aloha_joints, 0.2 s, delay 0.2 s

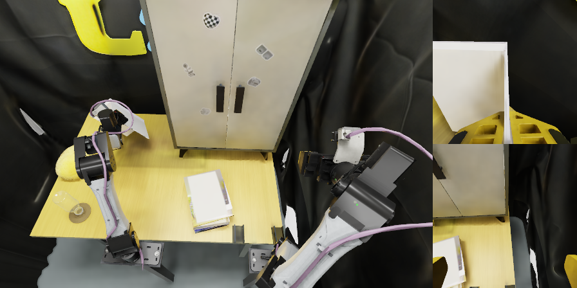R joints -41 58 102 -86 -33 -25, 188 -305 619, 83 -1 -56, -1 -100 0, 94. L joints 20 130 77 35 0 -33, 576 468 295, 89 33 -30, 45 -73 52, 2. Camera -140 -31 1123, 57 2 -82, 5 -100 2
[0.346, 2.261, 1.341, 0.614, -0.008, -0.582, 0.02, -0.717, 1.009, 1.784, -1.501, -0.567, -0.445, 1.00]

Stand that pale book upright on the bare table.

[0.346, 2.246, 1.337, 0.685, 0.003, -0.584, 0.00, -0.717, 1.009, 1.784, -1.501, -0.567, -0.445, 1.00]
